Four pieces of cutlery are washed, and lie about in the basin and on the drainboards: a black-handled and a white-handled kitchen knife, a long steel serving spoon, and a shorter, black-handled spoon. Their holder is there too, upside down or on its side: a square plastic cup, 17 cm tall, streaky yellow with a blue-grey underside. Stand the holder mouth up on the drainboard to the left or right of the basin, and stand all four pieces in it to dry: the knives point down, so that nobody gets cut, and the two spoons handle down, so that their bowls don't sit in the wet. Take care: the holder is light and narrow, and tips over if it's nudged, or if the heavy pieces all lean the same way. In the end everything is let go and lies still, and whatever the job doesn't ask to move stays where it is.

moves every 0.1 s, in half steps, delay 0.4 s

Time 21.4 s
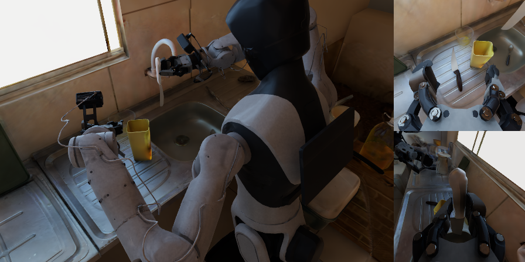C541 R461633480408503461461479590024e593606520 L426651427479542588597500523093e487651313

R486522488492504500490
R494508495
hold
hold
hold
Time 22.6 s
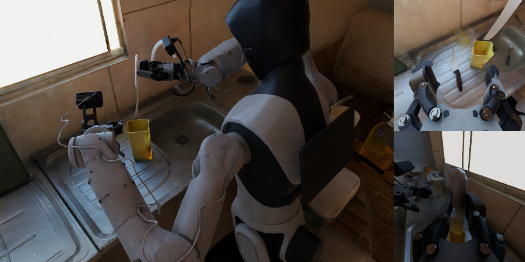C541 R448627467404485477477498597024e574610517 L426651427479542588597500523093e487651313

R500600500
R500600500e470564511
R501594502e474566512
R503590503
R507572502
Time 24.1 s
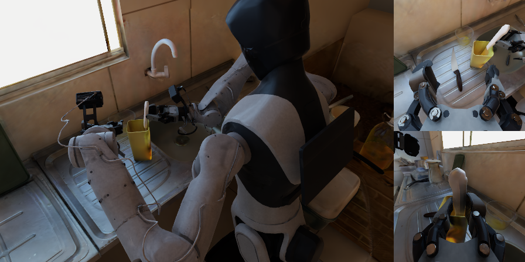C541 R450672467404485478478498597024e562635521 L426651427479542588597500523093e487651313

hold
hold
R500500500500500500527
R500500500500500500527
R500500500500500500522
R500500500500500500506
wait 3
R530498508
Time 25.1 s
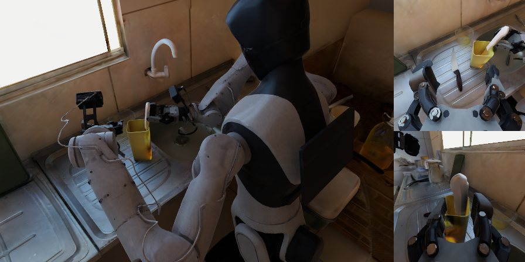C541 R450672467404484477477498597049e562635521 L426651427479542588597500523093e487651313

R561496514
R585512524486504481500
R599528528473508462500
R581546525463512449500
R558556519456516440500e573500525
R550558518454522441500e559514521
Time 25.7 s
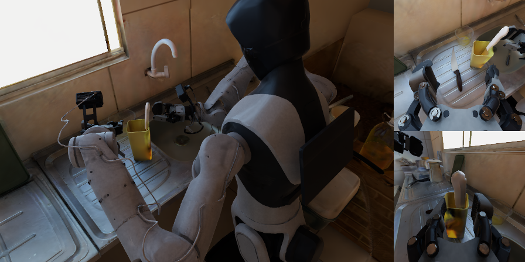C541 R458672469403486478478500598050e568633524 L426651427479542588597500523093e487651313

R548556520455528443500
R551562522455532445500
R551562524458534446500
R552566526460538445496
R549564531462544447500
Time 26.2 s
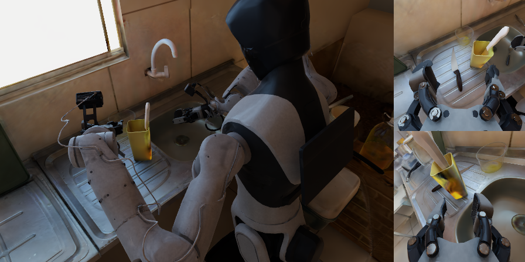C541 R476688477405531492506541591050e586632531 L426651427479542588597500523093e487651313

R549566535465548448500
R551568536467550449500
R551570536472554450500
R550570539476554449500e463478489
R550570541478556450500e455468483
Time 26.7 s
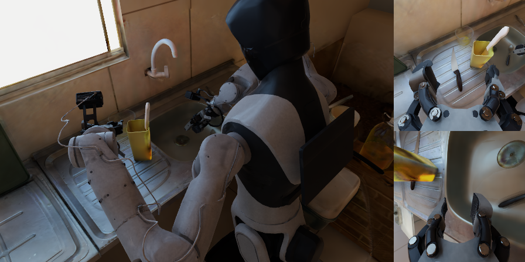C541 R491707484433574503561552560047e590635533 L426651427479542588597500523093e487651313

R550568552484560450500
R543580543486552456500
R537588537489544464500
R525582519493526479500
R507568508500508492500e472524492
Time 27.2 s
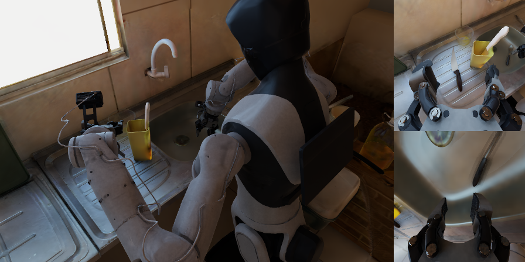C541 R506725494478597504597522507046e583635531 L426651427479542588597500523093e487651313

R501536497e481508493
R502512499
hold
hold
R496512499500492500500
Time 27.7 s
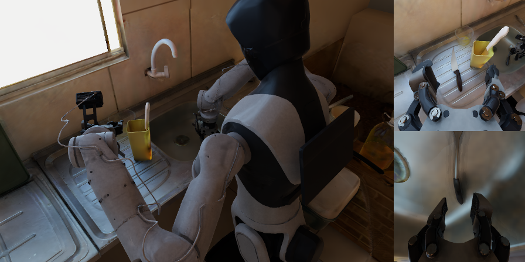C541 R512744500500600500598500481046e575640529 L426651427479542588597500523093e487651313

R494524500500484500500
R497532497498486501500
R499536496498490501500
R501530497e481502491
R501522497e480492490
R499508504502500499460
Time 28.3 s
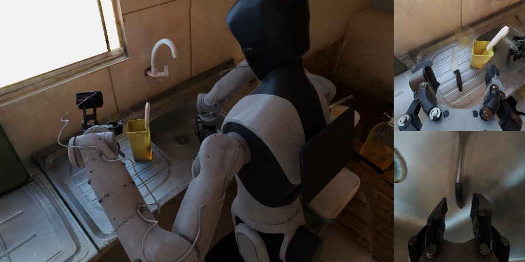C541 R512747500500600501599501488046e573642528 L426651427479542588597500523093e487651313

R499502503502500499460
R498500501500500500467
R500500500500500500485
R500500500500500500485
R500500500500500500486
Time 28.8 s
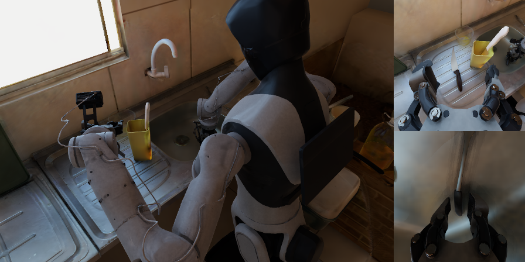C541 R512753500500600500600500492024e570643527 L426651427479542588597500523093e487651313

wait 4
R497468499501498502490 L513496529510506486495
R495436497501496504490 L526492557520512471495
R472406490509480516490 L538490587527520458485
R454396481515464529490e516426491 L544488606529526453488
R447396472519454534490e517426488 L544492614522532455481
R450400474521454533490 L542492615517536461486
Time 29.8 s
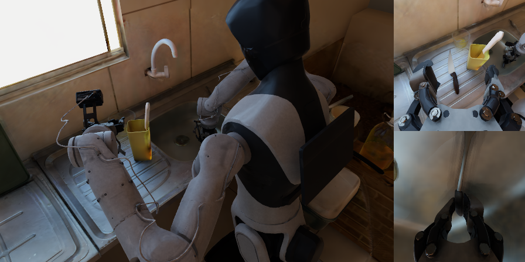C541 R512749499500600500600500493016e571640527 L428650431484539591598492520090e484650315

R451402469519454534490 L540488615509540470479
R449402472517454534490 L536490616501544477485
R451402471516454533490e527446485 L535494613494540487484
R451402471519456534490e526442481 L535502606492534494490
R452402475521456533490 L531504580496520499494e459504590
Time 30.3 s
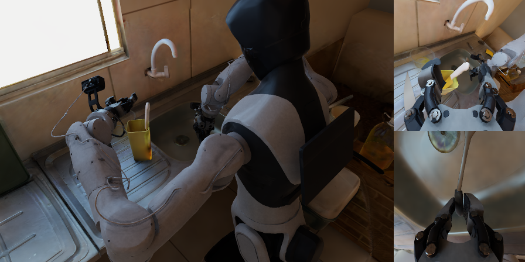C541 R501725495472596511593524528016e576625526 L439646459522517596588455488064e464643329

R453406471518454532490 L527510559498506501500e477516553
R449402472519456534490 L513506527
R452402473519456534490 L505504509
R452402473519456534490
R452404475519456534490
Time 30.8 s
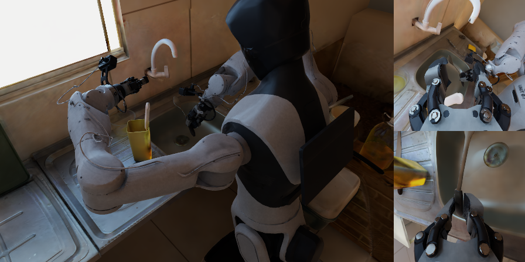C541 R487700487441581507562540567016e583614523 L449645484549517585578447466045e446637355

R460420481515464529490
R469436489513474521490
R482466497505486511490
R492488502
hold
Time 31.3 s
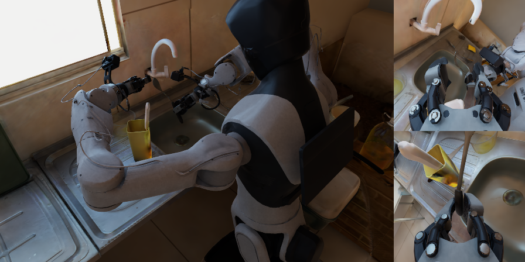C541 R475676479420559489516539591016e590609521 L450646486550517585577446466045e445638357

hold
hold
L510500512502504499500
L518500524504508501500
L523504535503508501500
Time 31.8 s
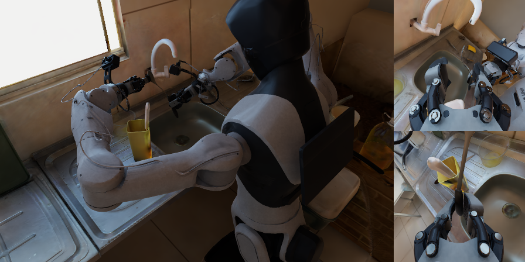C541 R472670478417554484505536593016e591607521 L450646486549517585577446466045e445638358

L525506540
L523506535
L519506526
L510506512499500498460
L503504503499500498460
L500502500500500500468
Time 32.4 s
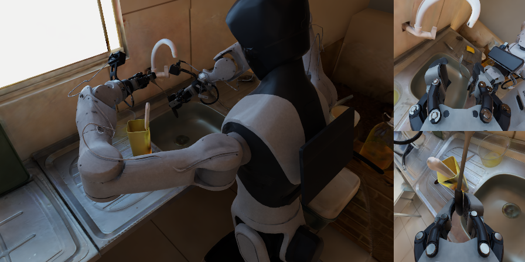C541 R472670478417554484505536593016e591607521 L455646494553515583576448462045e443638364

L500502500500500500487
L498502501500500500492
L498502501500500500492
L497502499500500500492
hold
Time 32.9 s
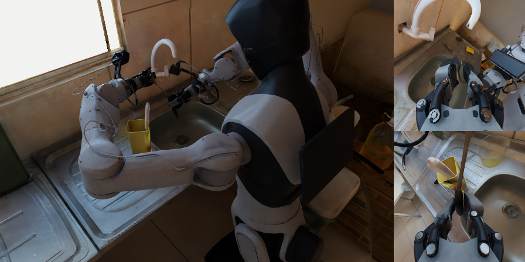C541 R472670478417554484505536593016e591607521 L457646496553515583576447461009e443638366

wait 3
R502500499500500500524
R500500500500500500524
R500500500500500500519
L504498501
L504498501
L504498501
hold
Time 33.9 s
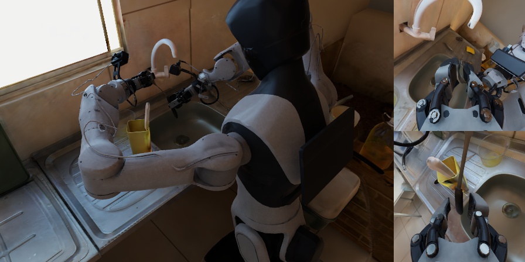C541 R472670478417554484505536593036e591607521 L456647496553515583576447461009e443638366

R525484507503500501500
R550468514
R565474547523484499500
R568488577544470499500
R556506604554464500500 L508486479505496511492
R543522610558456499500 L516472457509490522492
R540532620557454495500e535524510 L519454433514486531492
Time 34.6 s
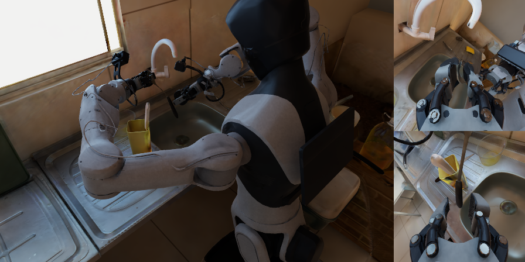C541 R479666480418554483502532595038e599607521 L457647496553515583576447461009e443638365

R540532620555452493500e524530516 L523446419519486540492
R538534620550450491500 L512444419522486543492
R540538620548450487500 L503446424521486542492
R540540620546448486500 L484450429521486542492
R540542615543446482500 L471452436522486543492
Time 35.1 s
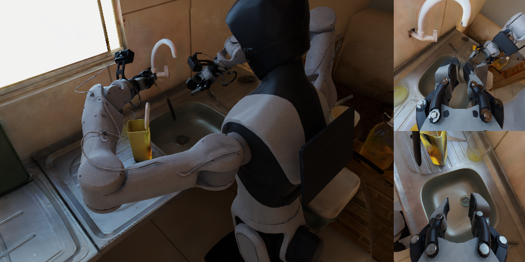C541 R492670504427565480460483590038e613608521 L459641486543518588587465465009e447638353

R540540613540446479500 L449456445522488543492
R538540610536444476500 L434460449521490542492
R544546614537440470500 L444494467515492527492
R559556628540432460500e395478487 L466524484508494512492
R569564640541426451500e373486481 L486528494
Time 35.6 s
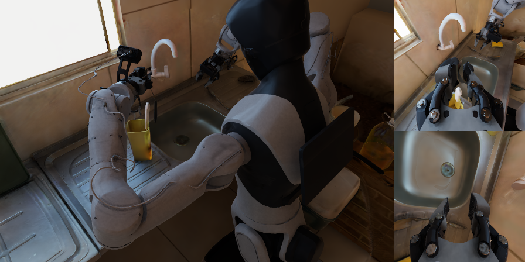C541 R503680534448583480419460544038e610614525 L456628468525514596596509473009e458640334

R580568649545420442500e359502479 L497512497
R576558629540432446500e379516483
R555544596529454458500e415526489
R523524545513480481500
R505510511503498495500
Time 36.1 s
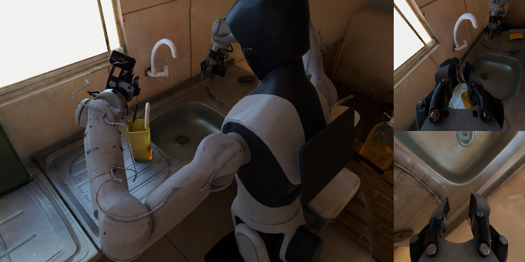C541 R511690558475596487404473489038e594613524 L447628463518509598594529480009e463642328

hold
hold
hold
L494516500503494501492
L489532499503490503492
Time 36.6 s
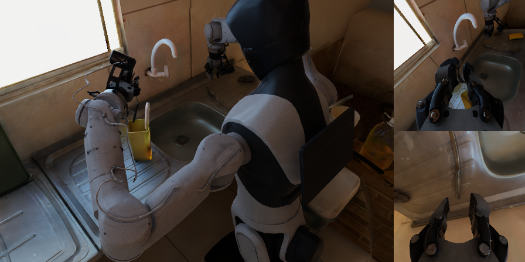C541 R520697574500600500408500460038e578616522 L447628462518509598594529480009e463642328

L495566497501494502492
L499586498
L500600500
L500598500
L500598500
L500598500
L504590501
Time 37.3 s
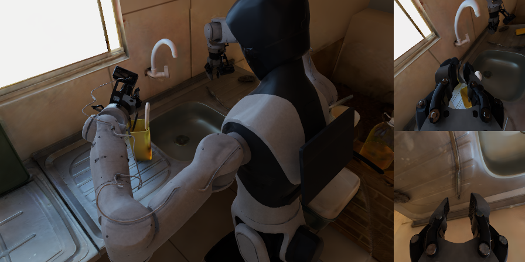C541 R520697574500600499408500460038e578616522 L445642462514507599594531485009e466643326

L506582500
L513564500
L520550502
L521532502
L520524502
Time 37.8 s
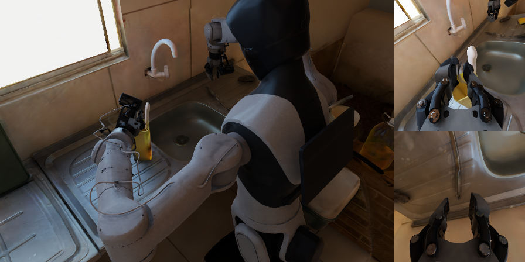C541 R520697574500600499408500460038e578616522 L446664462514507599594531485009e465643327

L511512501
L505504503
hold
hold
hold
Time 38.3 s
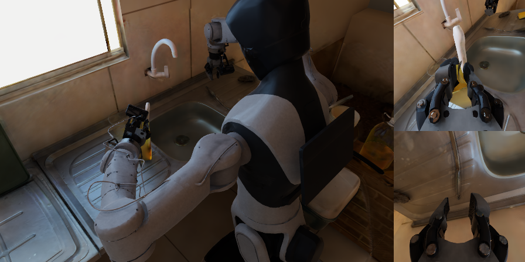C541 R520697574500600499408500460038e578616522 L450674462514507599594530485009e463643328

hold
L500500500500500500522
L500500500500500500522
L500500500500500500517
hold
hold
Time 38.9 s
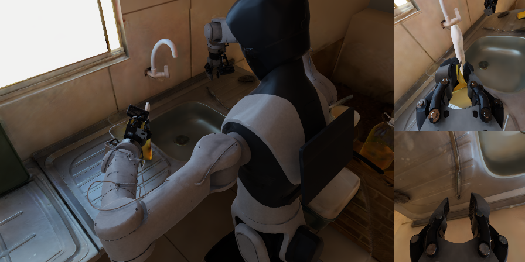C541 R520697574500600499408500460038e578616522 L450674463514508599594530484010e463643328

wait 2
L494496468
L491494438
L482494416496512520500
L481496405491526538500
L469498428489532552506
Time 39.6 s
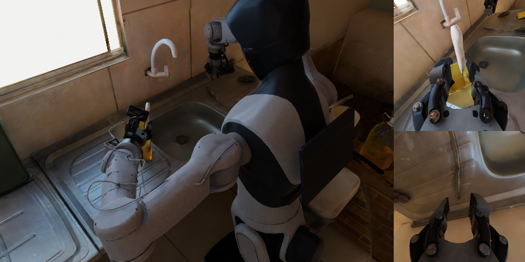C541 R520697574500600499408500460038e578616522 L450674461514508599594530484029e464643328

L473502454488540560506
L477504467488546562507
L474506470488546560500
L473512473486546561506
L473514475486546561500
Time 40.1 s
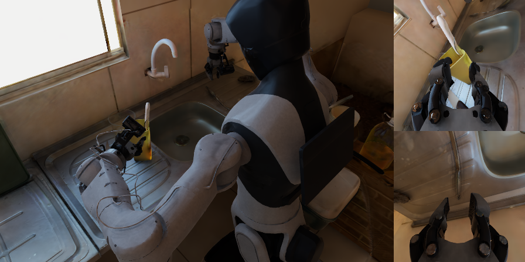C541 R520697574500600499408500460038e578616522 L448675442532522592575554461032e472642321

L472520477485546559505
L473526479482548558500
L471530482482550558506
L470534484482550558500
L470540484480548557506
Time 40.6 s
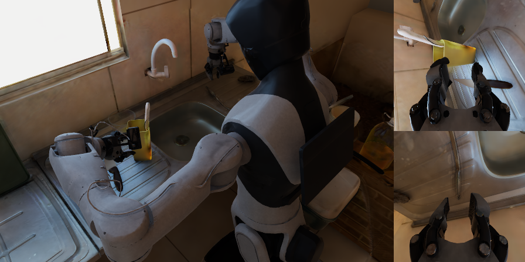C541 R520697574500600499408500460038e578616522 L443681433545558568512572431041e463642329

L472542486480550557500
L472548490480552557505
L470554491477552555500
L475570493477544547505
L479584498481538540500
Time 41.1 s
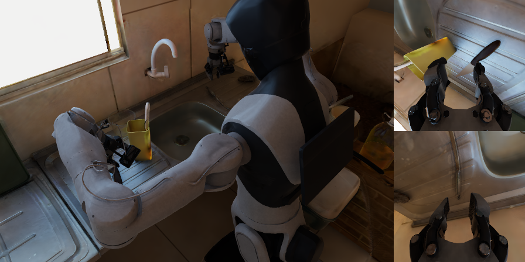C541 R520697574500600499408500461038e578616522 L434692427528589536445546430049e456641337

L492578500490522520500
L490566503495510512500
L496534501
L498508501
hold
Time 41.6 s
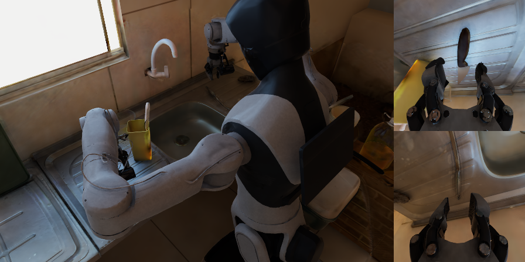C541 R520697574500600499408500461038e578616522 L426709425498599514411504454055e453640342

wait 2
L498510501
L497522503
L499530503
L498536501
L499530498
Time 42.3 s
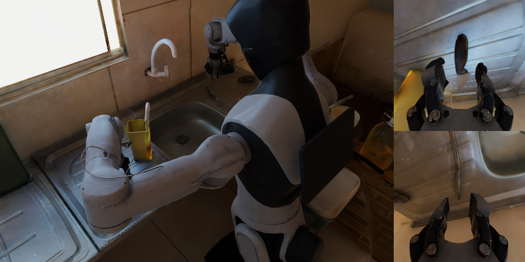C541 R520697574500600499408500461038e578616522 L426715426494599513410501457055e452637344

L499524498
L500512500500498500460
L500506500498498501460e498490507
L502502499500500500460e499490504
L500500500500500500472
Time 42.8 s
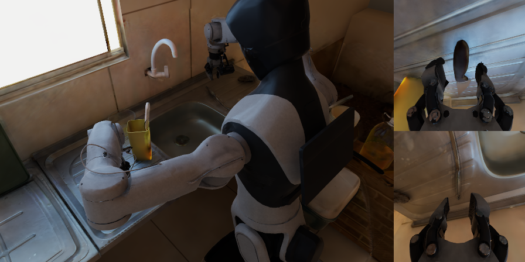C541 R520697574500600499408500461038e578616522 L425722426494599513410501457055e451636346

L500500500500500500472
L500500500500500500472
hold
hold
hold
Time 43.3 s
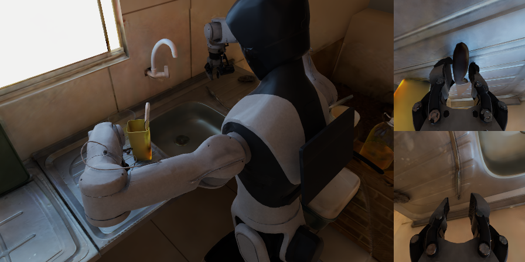C541 R520697574500600499408500461038e578616522 L425723426494599513410500456029e450635347

hold
L501468502501498497490
L503438503501496496490
L503414522507480483490
L506410532511466469490
L500414534513460467490
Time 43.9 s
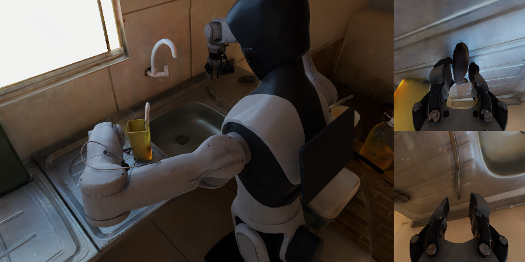C541 R520697574500600499408500461038e578616522 L425722426495599512410501455029e450635347

L502422533512458465490
L502424533511460463490
L502424533511460463490
L502424533512458465490
L504426532512458465490
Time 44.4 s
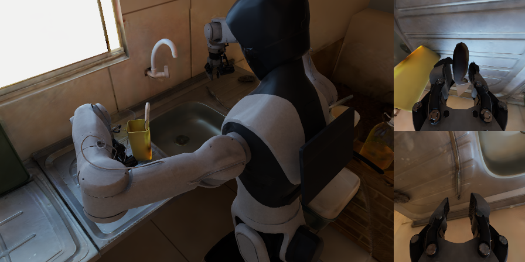C541 R520697574500600499408500461038e578616522 L428702432515597520427524436029e450632347

L506424532511458463490
L506424532510458463490
L506424532510458463490
L504424534510458465490
L504422532510458465490
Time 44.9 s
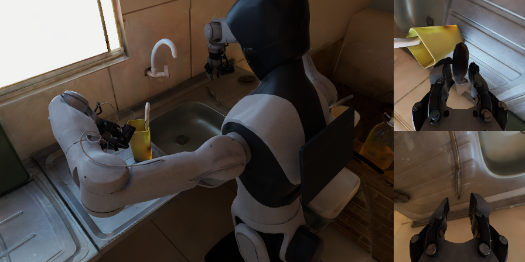C541 R520697574500600499408500461038e578616522 L431683441536585540470551419029e450631349

L506422532510460463490
L508422531510460463490
L505424528506458467490
L505420528506454465490
L505418528505452463490e543432482
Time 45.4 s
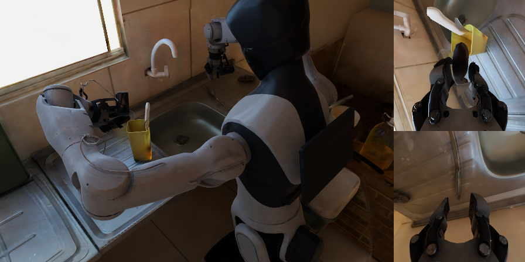C541 R520697574500600499408500461038e578616522 L433663450543566562522559422029e451630347

L505416528505452463490e545436484
L508414531506452460490
L508412531506452460490e562416497
L508416531505452461490e571412507
L508420531503454461490
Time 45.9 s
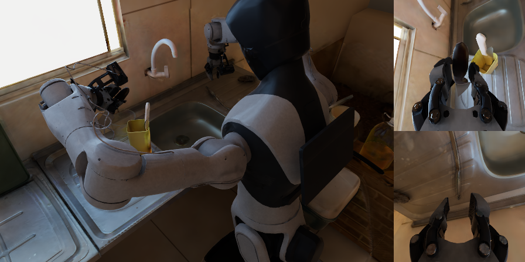C541 R520697574500600499408500461038e578616522 L434644459535547581565550443029e459614344

L509424529501458464490
L509426529502458466490
L510426531502458466490e566454515
L508468520501472477490e534480502
L511504513503486489490
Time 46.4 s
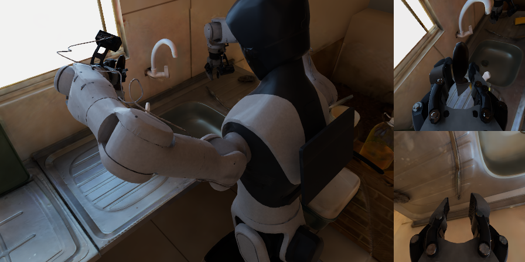C541 R520697574500600499408500461038e578616522 L435621468513532594596520480029e474595345

L504514507500492494490
L505504503
hold
hold
hold
